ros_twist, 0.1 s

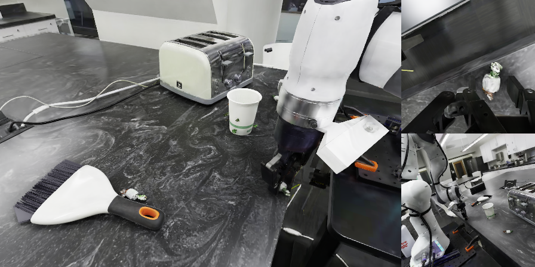R 296 214 17, 0 0 -100, 46 89 0, 44. Camera 305 581 385, 35 -73 -59, -90 -43 0

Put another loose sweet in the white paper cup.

twist: {linear: {x: 0.000, y: 0.000, z: 0.000}, angular: {x: 0.00, y: 0.00, z: 0.00}}
gripper: {position: 0.004}
